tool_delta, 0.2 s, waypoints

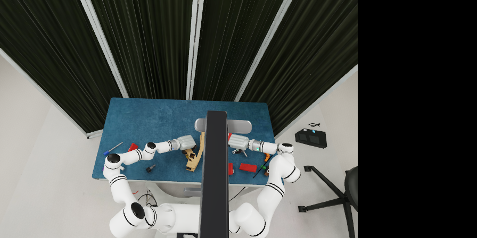R 331 1138 393, -11 96 -25, -90 1 44, 44, tips -10 70 133, -8 135 140, -15 90 84, -33 89 79, -52 94 76. L 73 1176 402, 14 97 -22, 87 -1 49, 36, tips -7 64 136, -5 122 143, 5 84 86, 23 85 82, 42 91 79. Camera 1268, 1 88 48, 100 -1 0

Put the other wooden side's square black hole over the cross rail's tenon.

R500500500500500499506t500501500i500498500 L501500504501500499464t500500500i500500500m500500500r500500500
